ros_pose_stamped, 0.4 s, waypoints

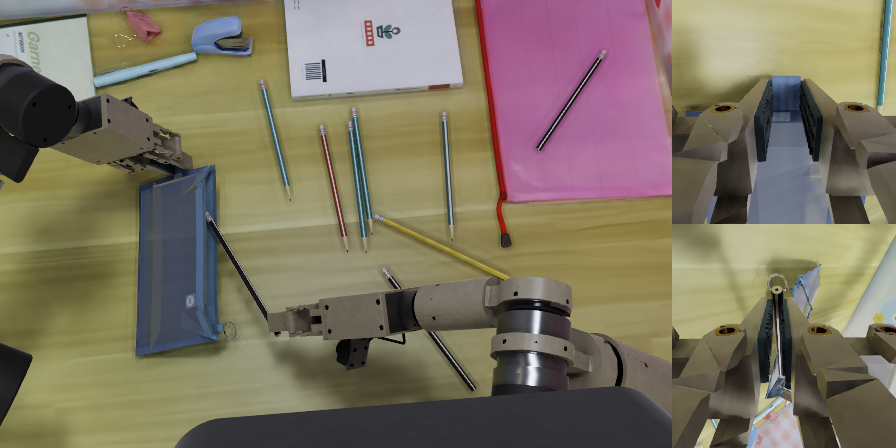R 278 70 107, 15 69 -70, -21 72 66, 5. L 509 200 43, 10 -40 -91, 1 -92 40, 16. Camera 99 27 901, 34 -3 -94, -8 -100 0
right_pose: {position: {x: 0.2776, y: 0.0699, z: 0.1068}, orientation: {x: -0.068, y: 0.921, z: 0.368, w: 0.110}}
right_gripper: {position: 0.0051}
left_pose: {position: {x: 0.5086, y: 0.1997, z: 0.0427}, orientation: {x: 0.977, y: 0.014, z: 0.050, w: 0.205}}
left_gripper: {position: 0.0165}

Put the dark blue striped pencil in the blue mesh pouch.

right_pose: {position: {x: 0.2896, y: 0.1113, z: 0.0826}, orientation: {x: -0.032, y: 0.913, z: 0.390, w: 0.117}}
right_gripper: {position: 0.0000}
left_pose: {position: {x: 0.5086, y: 0.1997, z: 0.0428}, orientation: {x: 0.977, y: 0.013, z: 0.050, w: 0.205}}
left_gripper: {position: 0.0000}
